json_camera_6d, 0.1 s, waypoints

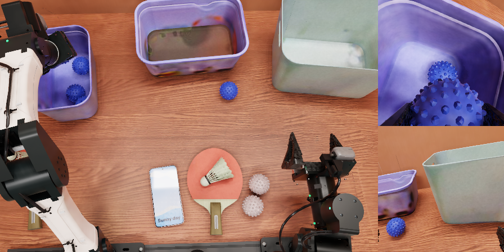R 285 32 746, -3 -93 38, 99 3 16, 93. L -339 -191 861, -4 -20 98, 87 -48 -7, 53. Camera 893, 0 -35 -94
{"right": {"position": [0.285, 0.032, 0.746], "rotation": [0.157, -0.377, -0.913, 0.987, 0.035, 0.156], "gripper": 0.093}, "left": {"position": [-0.339, -0.191, 0.861], "rotation": [-0.484, -0.853, -0.194, 0.874, -0.481, -0.068], "gripper": 0.053}}

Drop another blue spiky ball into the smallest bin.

{"right": {"position": [0.285, 0.032, 0.746], "rotation": [0.157, -0.376, -0.913, 0.987, 0.034, 0.155], "gripper": 0.093}, "left": {"position": [-0.347, -0.191, 0.885], "rotation": [-0.509, -0.844, -0.170, 0.860, -0.508, -0.051], "gripper": 0.046}}
